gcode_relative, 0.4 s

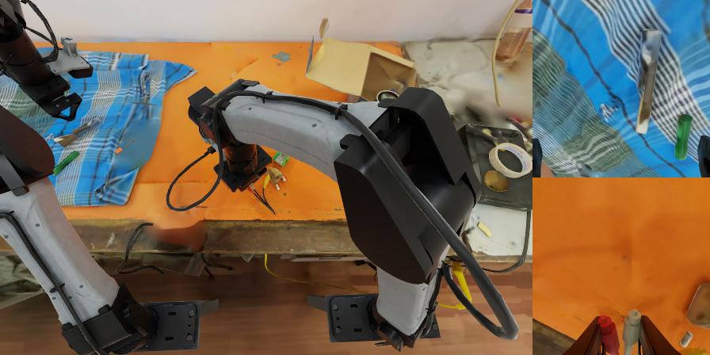R 279 31 50, -3 -3 -100, 63 -77 0, 23. L 461 464 124, 9 31 -95, -63 -72 -30, 98. Camera 57 3 567, 41 -3 -91, -4 -100 2

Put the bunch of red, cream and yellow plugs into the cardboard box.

T1 G91 G1 X0.4 Y0.4 Z3.8 A0.0 B0.1 C0.0 S0.0
T2 G91 G1 X0.0 Y0.0 Z0.0 A0.0 B0.0 C0.0 S98.2
